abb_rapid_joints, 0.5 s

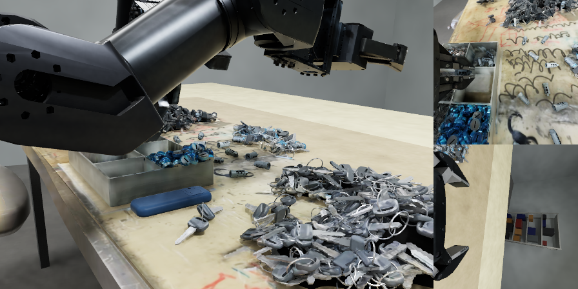R joints -1 -10 0 -118 -7 43 4, 566 -239 194, 95 11 -28, 12 -99 3, 107. L joints -81 9 -118 -104 167 -10 88, 286 10 70, 0 40 -92, -1 -92 -40, 12. Camera 6 -637 226, 54 81 -25, 83 -55 1
T_ROB_R: MoveAbsJ [-1.1,-9.7,-0.1,-117.7,-7.5,42.7,3.7], vmax, fine, tool0;
T_ROB_R: g_MoveTo 106.6;
T_ROB_L: MoveAbsJ [-81.0,8.6,-117.8,-103.6,166.7,-10.2,87.9], vmax, fine, tool0;
T_ROB_L: g_MoveTo 11.9;

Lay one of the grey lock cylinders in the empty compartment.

T_ROB_L: MoveAbsJ [-78.3,7.1,-120.2,-99.6,164.8,-9.1,85.5], vmax, fine, tool0;
T_ROB_L: g_MoveTo 0.0;
